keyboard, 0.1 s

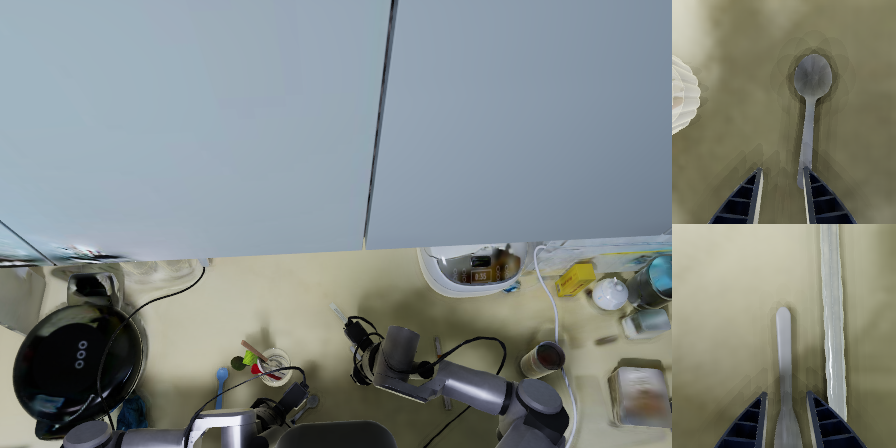R 81 1285 266, -15 97 20, 80 0 60, 24. L -116 1283 143, 23 94 27, 75 0 -66, 26. Camera 1315, 0 89 46, 100 0 0

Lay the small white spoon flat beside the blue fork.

R> x1 L> d6 w1 e1
